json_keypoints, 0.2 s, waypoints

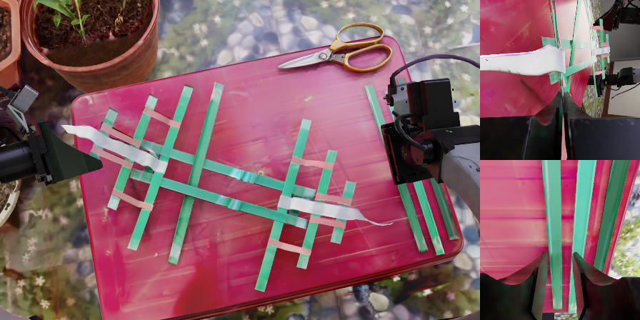R 307 -284 33, 29 1 -96, 21 -98 5, 28. L 309 244 99, 38 -88 -29, -22 -39 89, 2. Camera 31 8 1036, 28 0 -96, -1 -100 0
{"right": {"points": [271.2, -285.4, 147.4, 301.6, -260.4, 31.5, 311.5, -307.2, 33.9]}, "left": {"points": [263.7, 349.9, 133.7, 306.2, 240.0, 108.6, 311.1, 248.7, 88.5]}}

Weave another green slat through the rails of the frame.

{"right": {"points": [269.1, -283.9, 147.1, 301.3, -252.1, 33.4, 312.4, -298.6, 33.6]}, "left": {"points": [263.7, 349.9, 133.6, 306.5, 240.5, 107.3, 310.9, 248.4, 89.4]}}
